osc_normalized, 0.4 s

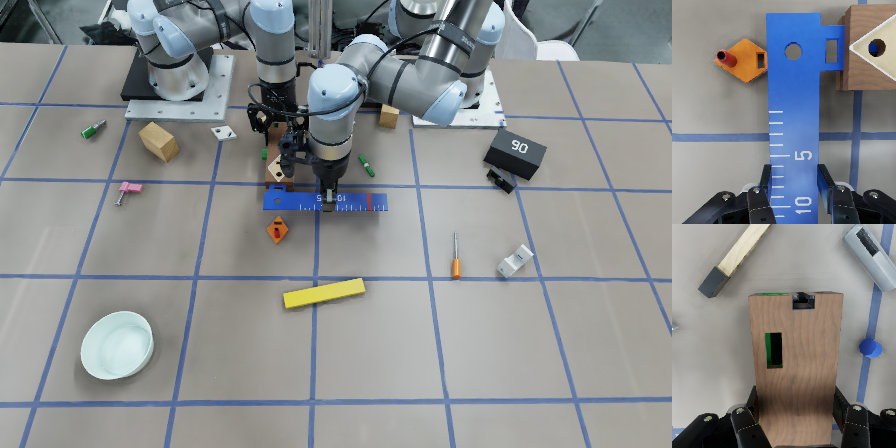R 226 -86 50, 18 0 -98, 0 100 0, 63. L 390 22 56, 0 0 -100, -100 0 0, 44. Camera 891 -2 803, -51 5 -86, 1 100 5

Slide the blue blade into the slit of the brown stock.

[0.000, 0.000, 0.000, 0.000, 0.000, 0.000, 0.46, -0.086, 0.000, 0.003, 0.000, 0.000, 0.000, 0.92]
